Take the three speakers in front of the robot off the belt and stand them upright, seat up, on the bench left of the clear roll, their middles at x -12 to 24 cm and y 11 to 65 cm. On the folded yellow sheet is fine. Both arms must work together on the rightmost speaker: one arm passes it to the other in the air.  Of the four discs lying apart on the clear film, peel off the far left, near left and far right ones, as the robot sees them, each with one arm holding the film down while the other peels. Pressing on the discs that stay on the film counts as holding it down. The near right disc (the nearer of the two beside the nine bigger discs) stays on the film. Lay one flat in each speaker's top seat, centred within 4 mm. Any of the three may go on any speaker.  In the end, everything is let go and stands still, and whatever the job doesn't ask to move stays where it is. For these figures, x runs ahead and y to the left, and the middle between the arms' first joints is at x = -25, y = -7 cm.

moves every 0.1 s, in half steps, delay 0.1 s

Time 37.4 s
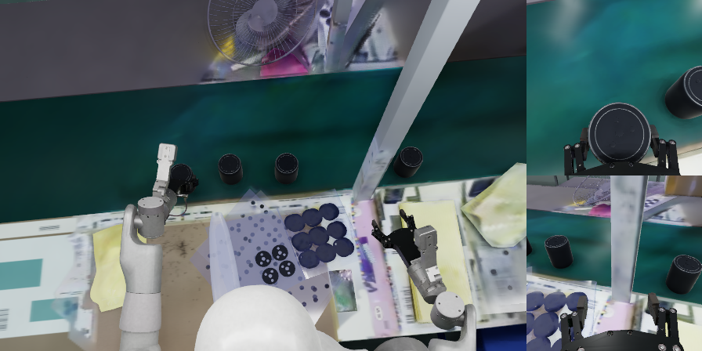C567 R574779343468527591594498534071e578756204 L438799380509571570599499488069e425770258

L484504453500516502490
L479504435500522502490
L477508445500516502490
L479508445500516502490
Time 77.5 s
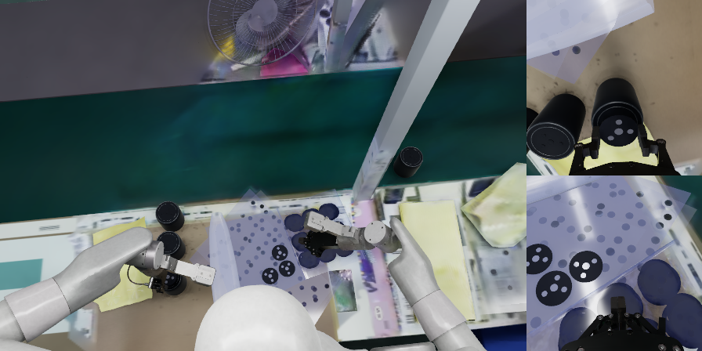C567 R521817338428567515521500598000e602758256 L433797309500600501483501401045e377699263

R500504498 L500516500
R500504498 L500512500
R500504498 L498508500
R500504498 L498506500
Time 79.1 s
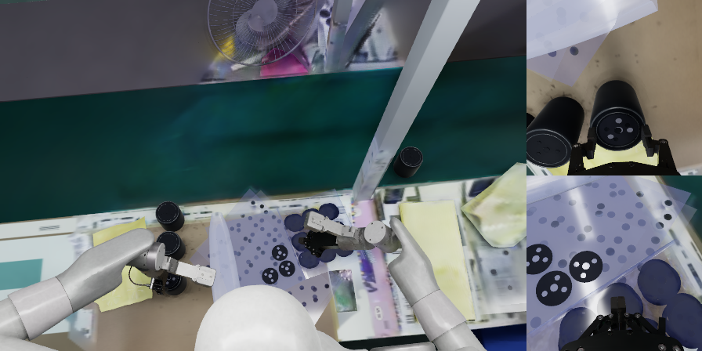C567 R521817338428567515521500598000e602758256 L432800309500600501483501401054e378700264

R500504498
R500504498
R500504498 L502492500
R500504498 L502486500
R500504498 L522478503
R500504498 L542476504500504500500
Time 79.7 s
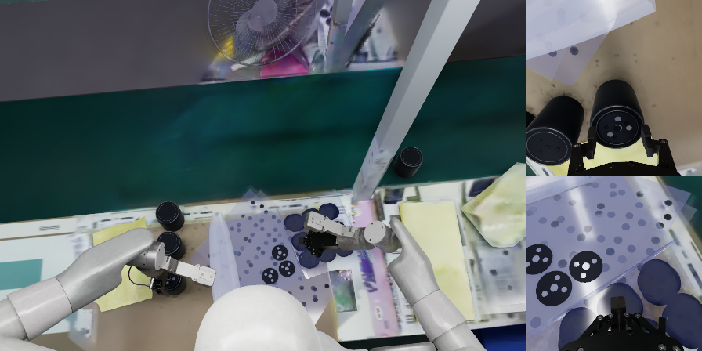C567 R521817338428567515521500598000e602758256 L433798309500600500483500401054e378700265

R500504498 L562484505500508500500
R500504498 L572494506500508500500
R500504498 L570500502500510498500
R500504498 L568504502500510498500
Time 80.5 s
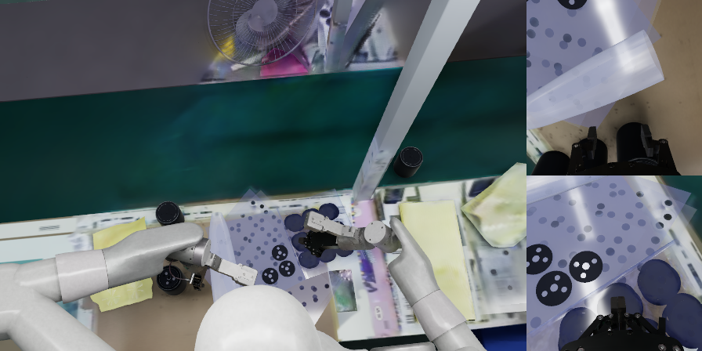C567 R521817338428567515521500598000e602758256 L459797311500600500473500404054e391702286

R500504498 L572518502500508500500
R500504498 L572518502500508500500
R500504498 L572518502498510498500
R502504498 L570518502498510498500
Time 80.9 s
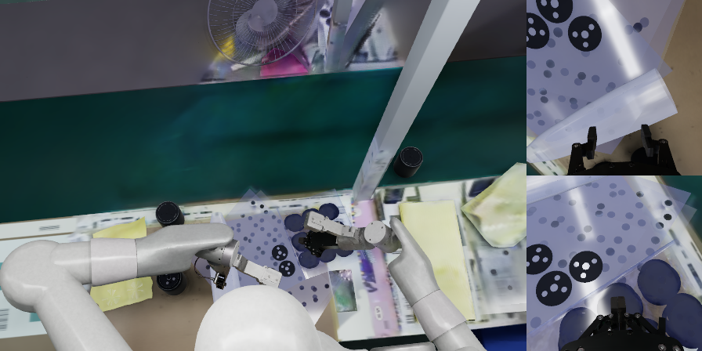C567 R521817338428567515521500598000e602758256 L473801312500600501468501405054e402707296

R500504498 L570522502500508500500
R500504498 L570524500500506500500
R500504498 L566524499498506500500
R500504498 L538514500
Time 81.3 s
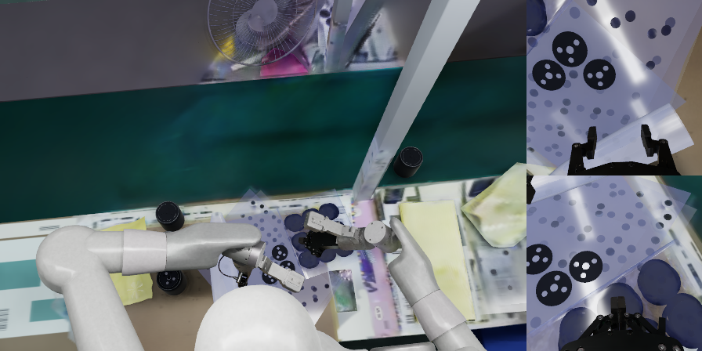C567 R521817338428567515521500598000e602758256 L487805313500600501463501407054e414712303

R500504498 L530516500
R500504498 L530522500500502500500
R500504498 L532522498e533508512
R500504498 L524520499e530502510
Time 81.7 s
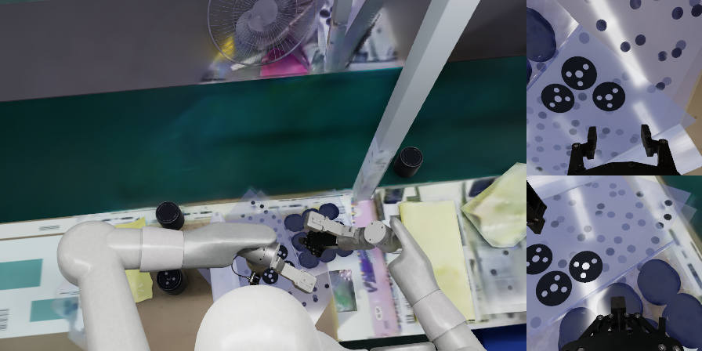C567 R521817338428567515521500598000e602758256 L494809313500600500461500408054e421715306

R500504498 L518516501
R500504498 L514510501
R500504498 L510510497
R500504498 L510512497
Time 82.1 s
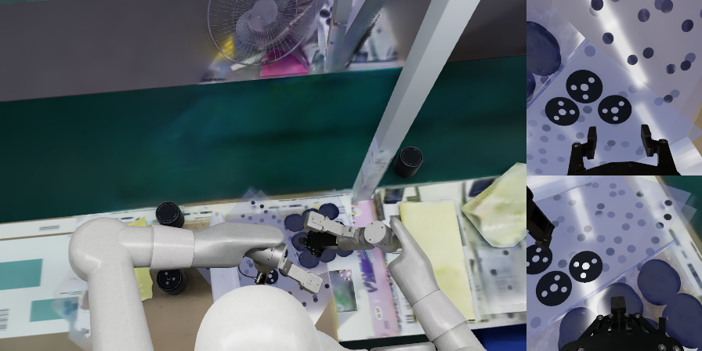C567 R521817338428567515521500598000e602758256 L497812313500600501461501408054e426716307

R500504498 L510514499
R500504498 L510512499
R500504498 L508510498
R500504498 L504506498
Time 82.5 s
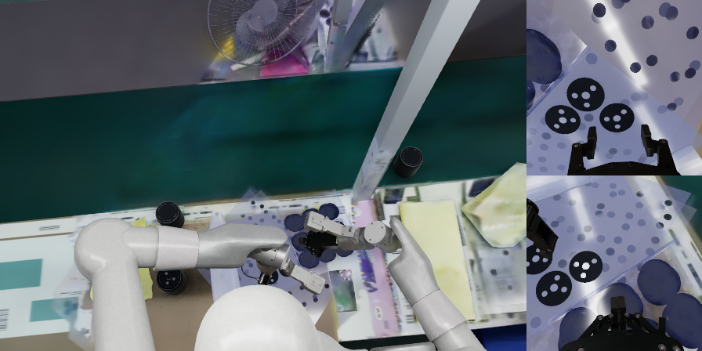C567 R521817338428567515521500598000e602758256 L499814313500600500461500408054e428718307

R500504498 Le506492502
R500504498 Le504490502
R500504498
R500504498
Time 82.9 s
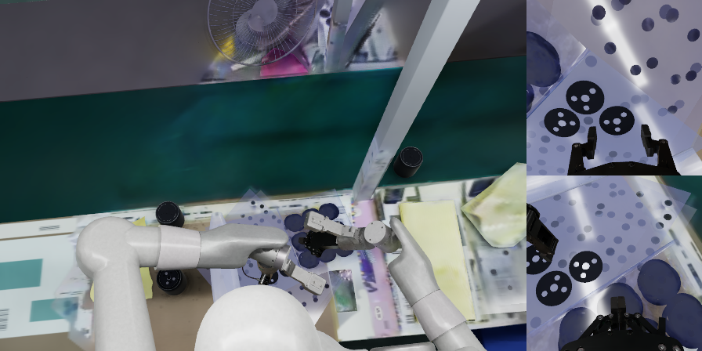C567 R521817338428567515521500598000e602758256 L499815313500600500461500408054e428717307

R500504498
R500504498
R500504498
R500504498 L500510500
R500504498 L500520502
R500504498 L498526500
R500504498 L498528500
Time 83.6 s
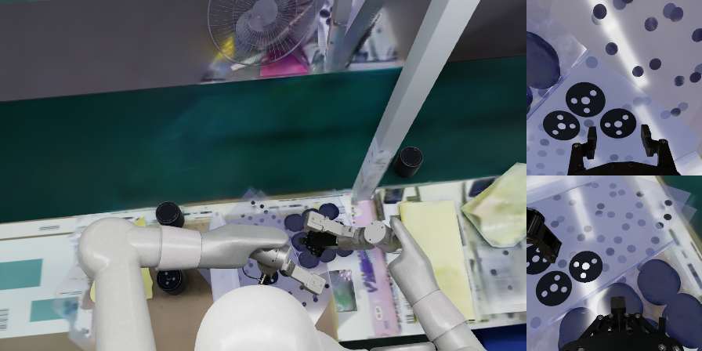C567 R521817338428567515521500598000e602758256 L499817313500600500461500408054e429718307

R500504498 L500520498
R500504498 L500512498
R500504498 L500504500
R500504498
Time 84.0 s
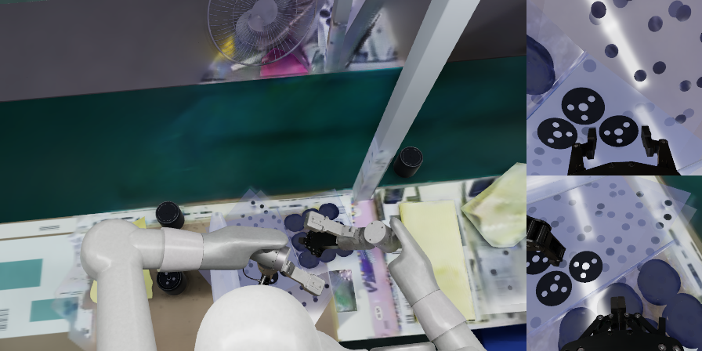C567 R521817338428567515521500598000e602758256 L499820313500600500461500408054e429720307

R502504498 L500502500500502500485
R500504498 L500502500500502500485
R500504498 L500502502500500500490
R502504498 L498502500500500500494
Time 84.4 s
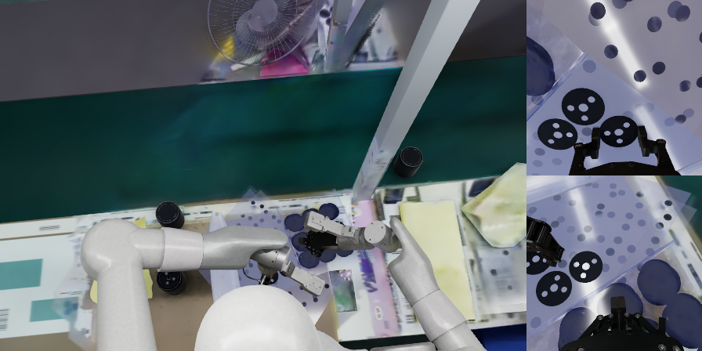C567 R521817338428567515521500598000e602758256 L499820313500600500460500408045e429720307

R502504498 L498502500500500500494
R500504498 L498502500500500500494
R500504498 L498498500500500500504
R502504498 L498492500
R502504498 L496478502
R500504498 L492468502
R502504498 L478446507
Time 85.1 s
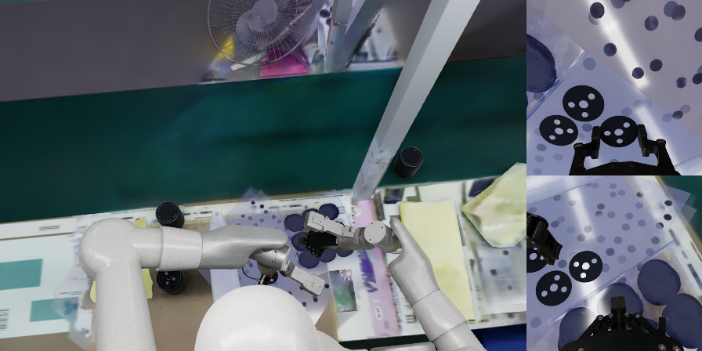C567 R521817338428567515521500598000e602758256 L499818313500600500460500408045e428718307

R502504498 L465426510e464434500
R502504498 L451436519502494500500e452438492
R502504498 L441456521502492500500
R502504498 L443470515500492500500
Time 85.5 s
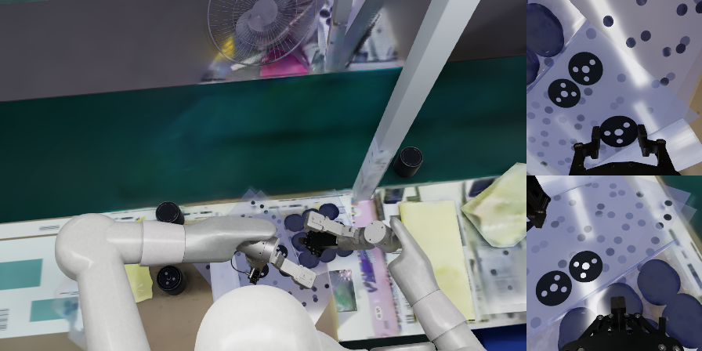C567 R521817338428567515521500598000e602758256 L491806316500600500462500407045e421708306

R500504498 L441478517500492500500
R500504498 L435482517500490500500
R502504498 L429482518500488500500
R502504498 L459488512500494500500
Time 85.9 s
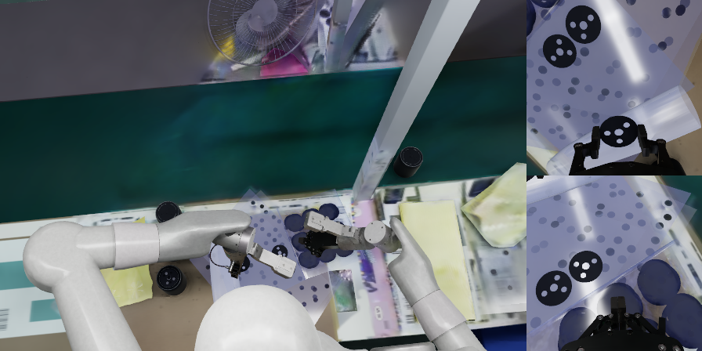C567 R521817338428567515521500598000e602758256 L479802319500600500469500405045e410703302

R500504498 L459488514502494500500
R500504498 L443486515500492500500
R502504498 L429482520500488500500e456470466
R502504498 L457488514500494500500
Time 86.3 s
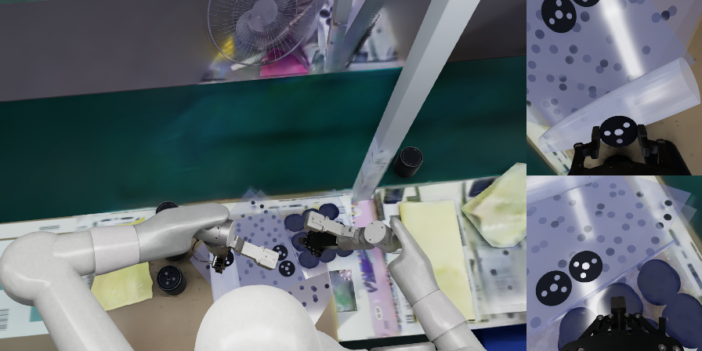C567 R521817338428567515521500598000e602758256 L468799322500600500474500403045e403700296

R500504498 L457488512502494500500
R500504498 L443486515500492500500
R502504498 L429484520500490502500
R502504498 L457490514502492502500
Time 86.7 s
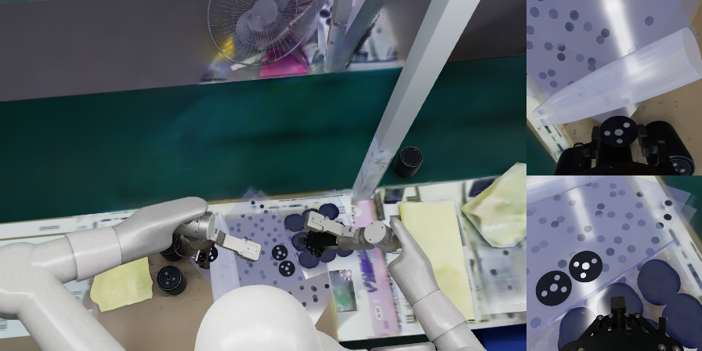C567 R521817338428567515521500598000e602758256 L458797325500600500479500402045e397696291

R500504498 L457492514500492500500
R500504498 L443492515500492500500
R502504498 L429492522502490500500
R502504498 L457494512
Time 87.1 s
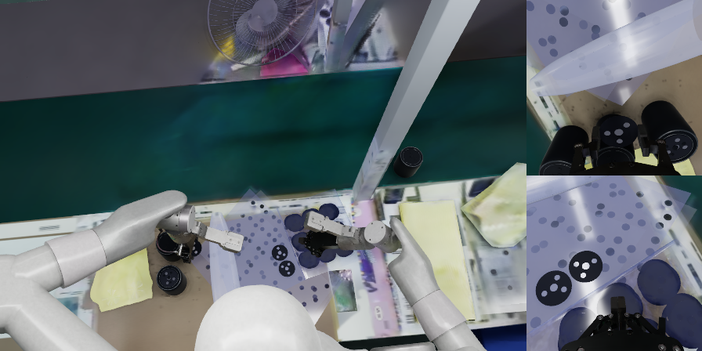C567 R521817338428567515521500598000e602758256 L447795328500600500484500401045e392694286

R500504498 L461498512500494500500
R500504498 L461500512
R500504498 L457500512500494500500
R502504498 L468500508e487508483
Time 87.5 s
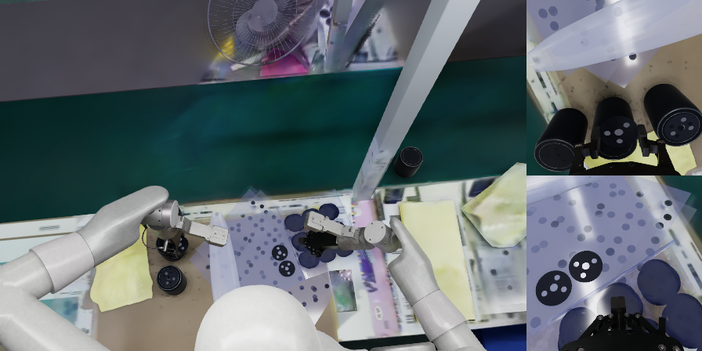C567 R521817338428567515521500598000e602758256 L439795330500600500488500401045e389693282

R500504498 L474500509500496502500
R500504498 L482500505
R502504498 L484500503
R500504498 L484500503500498500500
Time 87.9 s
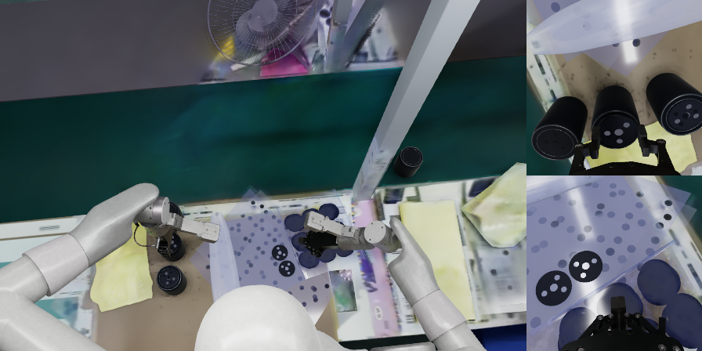C567 R521817338428567515521500598000e602758256 L434795331500600500490500401045e387694280

R500504498 L484500505
R500504498 L484500505502498500500
R500504498 L484500503
R500504498 L492498502
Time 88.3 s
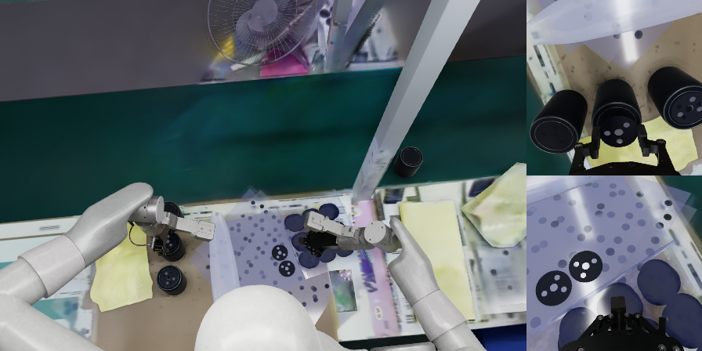C567 R521817338428567515521500598000e602758256 L431795332500600500491500400045e386694278

R500504498 L496498502
R500504498
R502504498
R500504498
R500504498
R500504498
R500504498
R500504498 L500508500
R500504498 L500514500
R500504498 L502514498
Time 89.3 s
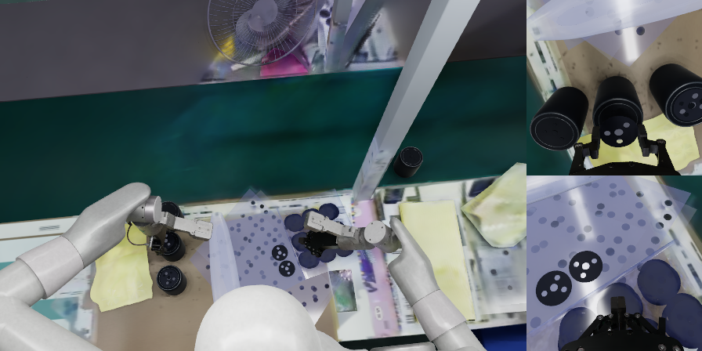C567 R521817338428567515521500598000e602758256 L430796333500600501491501400045e386694278

R500504498 L502512500
R502504498 L502514500
R500504498 L502516500
R500504498 L502512498
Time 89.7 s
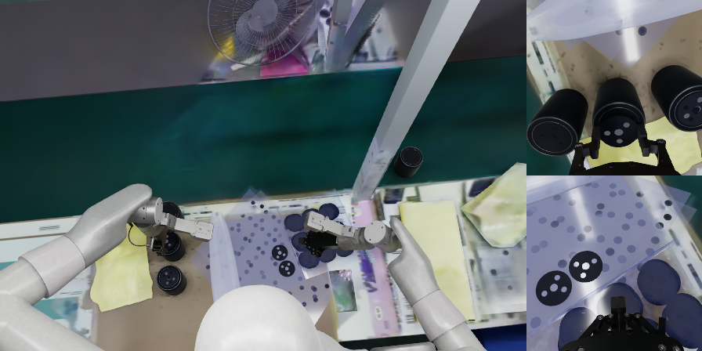C567 R521817338428567515521500598000e602758256 L430798333500600501491501400045e386695279

R502504498 L502508498
R500504498 L502508498
R500504498 L502506498
R500504498
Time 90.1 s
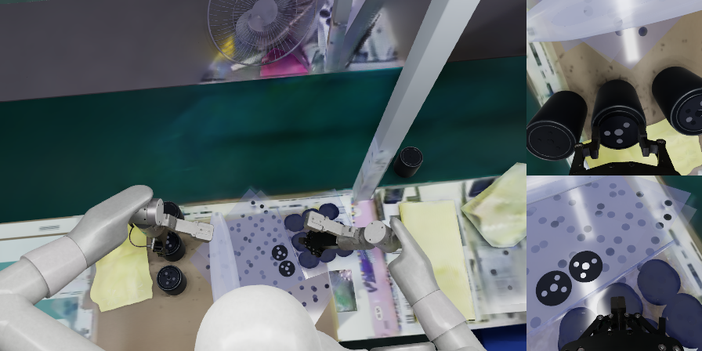C567 R521817338428567515521500598000e602758256 L430799333500600501491501400045e386696279

R500504498
R500504498
R500504498
R500504498
R500504498
R500504498
R500504498 L500500500498498500514
R500504498 L500500500498498500508
R500504498 L500500500500500500505
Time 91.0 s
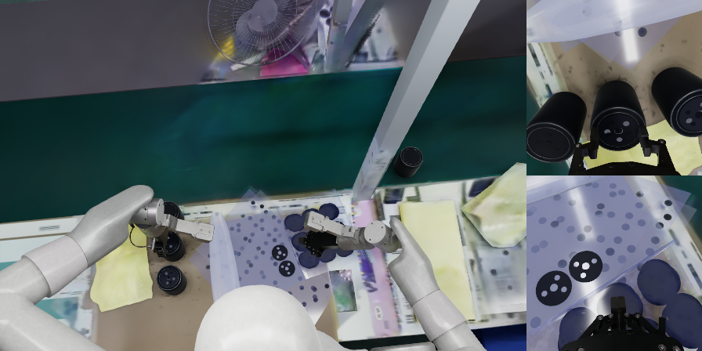C567 R521817338428567515521500598000e602758256 L430800333500600500491500400051e386696280

R500504498
R500504498
R500504498
R500504498 L500490502
R500504498 L502484500
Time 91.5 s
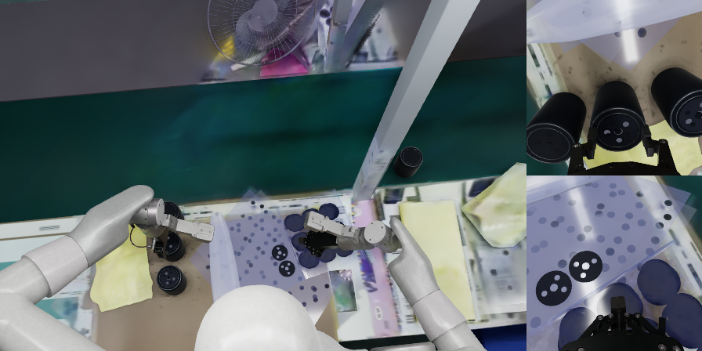C567 R521817338428567515521500598000e602758256 L430800332500600500491500400054e387696280

R500504498 L528478501500504500500
R500504498 L552476499500508500500
R500504498 L572486498500510498500
R500504498 L574496498500510498500
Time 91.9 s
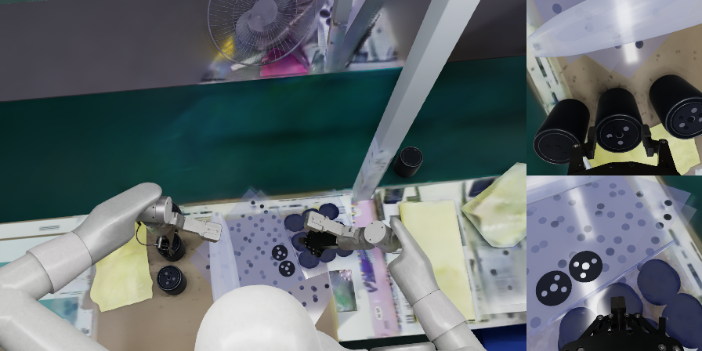C567 R521817338428567515521500598000e602758256 L437796332500600500489500401054e389695282

R500504498 L576502496500512500500
R500504498 L550502497500508500500
R500504498 L550506495500508500500
R500504498 L560510497500508500500
